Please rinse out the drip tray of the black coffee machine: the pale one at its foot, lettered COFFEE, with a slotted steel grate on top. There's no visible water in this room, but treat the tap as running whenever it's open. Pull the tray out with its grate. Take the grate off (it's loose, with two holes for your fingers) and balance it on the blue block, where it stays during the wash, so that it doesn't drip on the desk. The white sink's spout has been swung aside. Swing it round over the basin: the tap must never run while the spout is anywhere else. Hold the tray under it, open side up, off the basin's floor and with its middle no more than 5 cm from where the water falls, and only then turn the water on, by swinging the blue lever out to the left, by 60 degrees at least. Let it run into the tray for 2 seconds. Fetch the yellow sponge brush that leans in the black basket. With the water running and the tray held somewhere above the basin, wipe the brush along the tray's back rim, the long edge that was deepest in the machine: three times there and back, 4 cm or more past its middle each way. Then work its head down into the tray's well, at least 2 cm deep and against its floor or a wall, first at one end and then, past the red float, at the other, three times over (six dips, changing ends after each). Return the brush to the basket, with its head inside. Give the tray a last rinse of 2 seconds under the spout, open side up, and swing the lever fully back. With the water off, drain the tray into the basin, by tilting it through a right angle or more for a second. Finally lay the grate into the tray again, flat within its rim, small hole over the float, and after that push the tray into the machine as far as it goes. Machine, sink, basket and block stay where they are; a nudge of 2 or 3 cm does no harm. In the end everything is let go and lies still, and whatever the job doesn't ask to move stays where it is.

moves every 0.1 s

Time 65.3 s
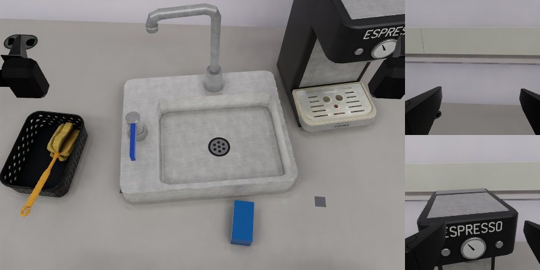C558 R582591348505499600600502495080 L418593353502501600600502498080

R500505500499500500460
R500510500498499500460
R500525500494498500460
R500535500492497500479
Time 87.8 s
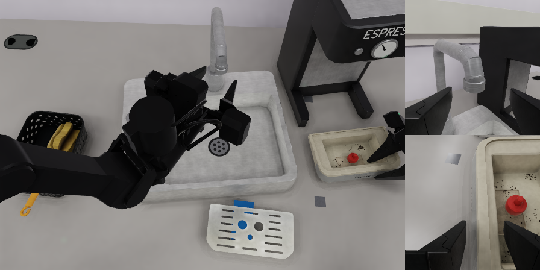C558 R590671331430571490488502599040 L506615351552502585585501448060

R499503499 L495500495
R499501499 L495500495
R499502500 L495500496
R499502500 L495501496
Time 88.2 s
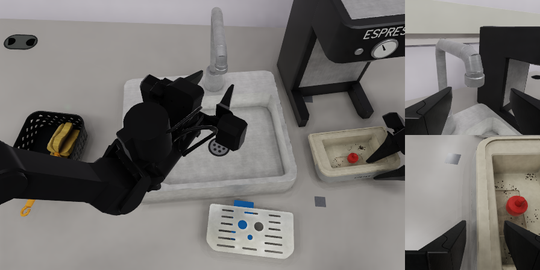C558 R589671331430571490488501599040 L504615349552502585585501448060

R499502500 L496500496
R499502499 L497500498
L498500500
hold
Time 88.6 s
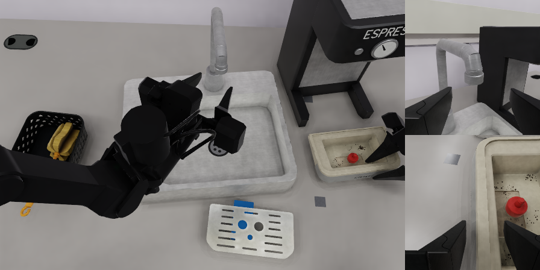C558 R589672331430571491488501599040 L504615348552502585585501448060

L498500501
hold
L498500501
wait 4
R500500500500500499460 L498500500499499501500
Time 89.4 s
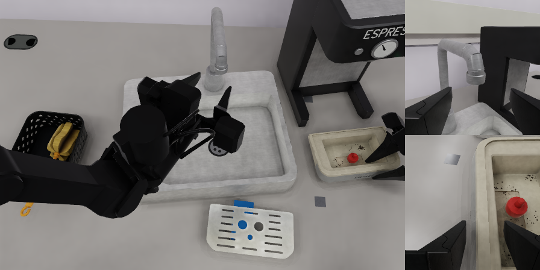C558 R589672331430571491488501599034 L503615348552502585585501448060

R500500501500500499460 L496501499
R500500500500500500473 L493502498496497501500
R500499501501500500480 L492503496495497502500
R500496500500500500480 L488503496493495503500
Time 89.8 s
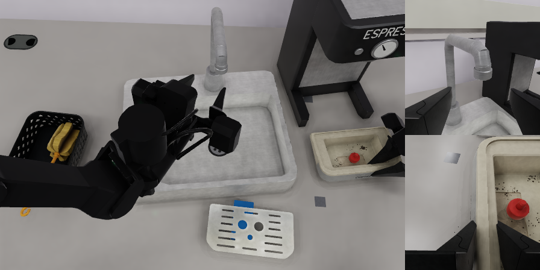C558 R589672331430571490488501599021 L500616347548508587587500452060

R500493499500500500480 L486505495492494504500
R499484500 L483505494490493504500
R497476500 L481505494490492503500
R491470497500501500490 L482505493490493504500
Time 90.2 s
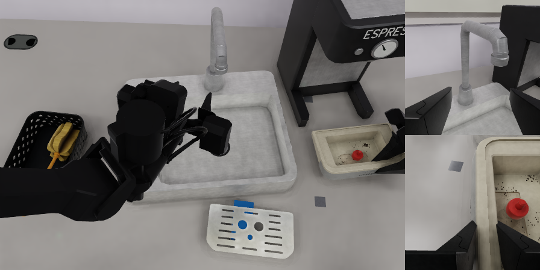C558 R588666331431571490488502599021 L493618345539522590592500460060

R485468495500503501490 L483505493490493504500
R487476496 L488504495493495503500
R481481494501503500490 L489504496494495502500
R473483491501504500490 L488505496493495502500
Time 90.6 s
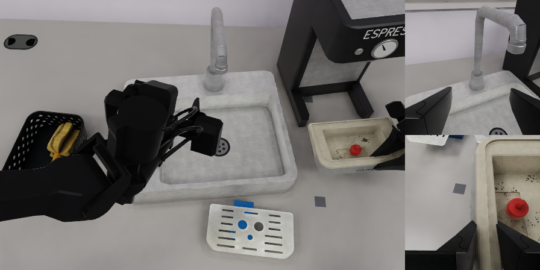C558 R582657328430571492491502600021 L488619343531533589595500468060

R471483491500504500490 L488504496493495502500
R469487492500504500490 L488506496493495502500
R466492492501504500490 L488507496492495502500
R463494492501505501490 L487507496492495501500
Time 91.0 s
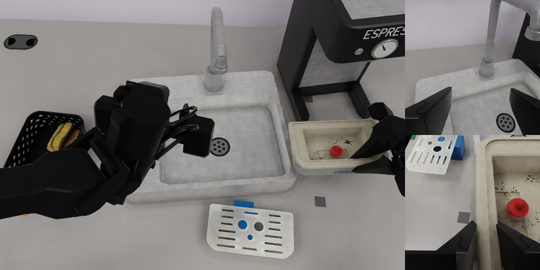C558 R569653325430572496497503600021 L483622341523543587597500474060

R478495495500503501490 L492504497495497500500
R478496496500503500490 L493505497496497500500
R471497496501503500490 L491507496494496501500
R462498494501503500490 L488511495492495501500
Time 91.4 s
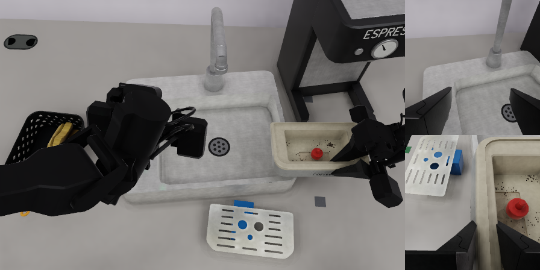C558 R558652323431572499502503600021 L479625340518550585598500479060

R476498497 L492507497495496500500
R476498498501502501490 L492507497496496500500
R470498499500503501490 L491509496494496501500
R461498498500503500490 L488511495492495501500
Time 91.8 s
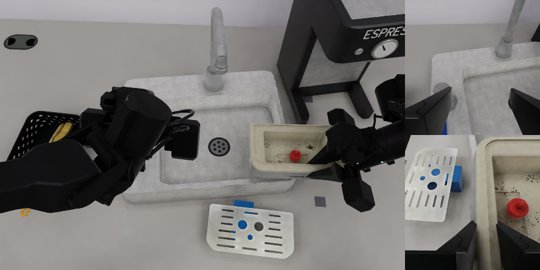C558 R546652322431572501505504600021 L475628338512557581599499486060

R475498499 L492507498495497500500
R476499501 L492508497495497500500
R470499505 L490510496493496500500
R462499505 L488512495492495501500
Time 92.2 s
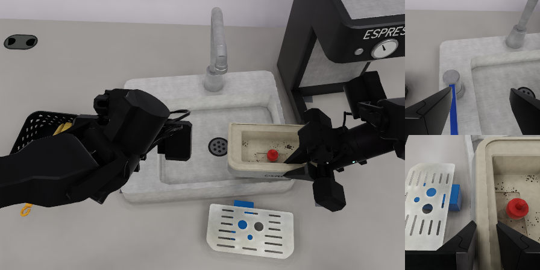C558 R535652322431573502506503600021 L471632337507564577600499491060

R464499511500497501490 L488512495492495500500
R466499516501494501490 L487512496492494500500
R469499517501494501490 L489512496492494500500
R474499519500492501490 L490511496493495501500
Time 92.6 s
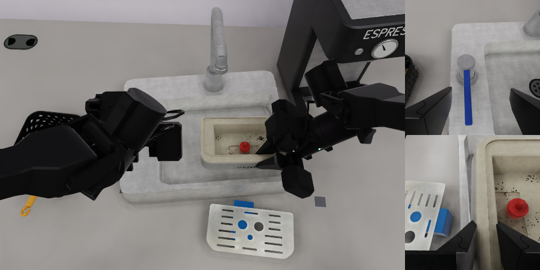C558 R523653329431573497499503600021 L466636335501572570600499499060

R480499522500490500490 L491510496494496500500
R485499522501490500490 L492508497495497500500
R489499513500493501490 L495506497496498500500
R492498511501494501490 L496505497497498500500
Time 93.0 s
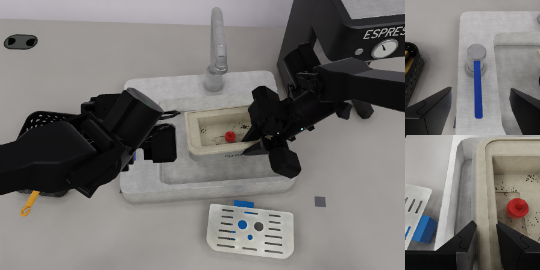C558 R517654335432573489488504599021 L463639334498576565600500503060

R495499511500494501490 L496505498497498500500
R496498511501493501490 L496504498497498500500
R497498509501494501490 L497504498
R497498507500496500490 L498503499498499500500
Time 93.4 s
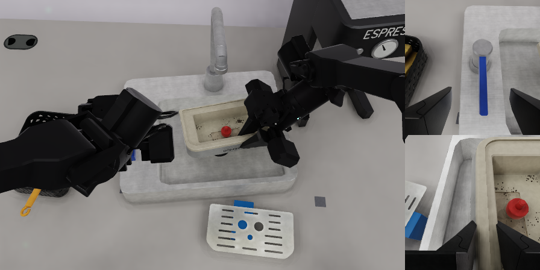C558 R516654339433572483480504598021 L461640334496578563600500506060

R497498507500497500490 L498503499
R498499506500497501490 L498503499498499500500
R499498506501497501490 L498503499
R498498506501497501490 L498503499498499500500
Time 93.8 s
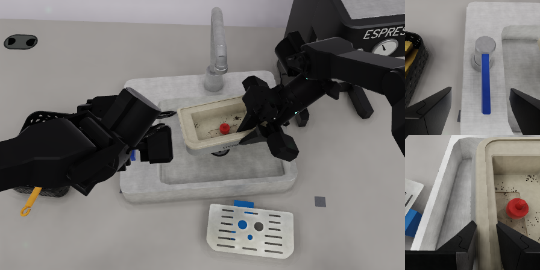C558 R516654342434572481476504597021 L460641333496579561600500507060

R498498504 L498502499
R498498502
R499498501
R499498500
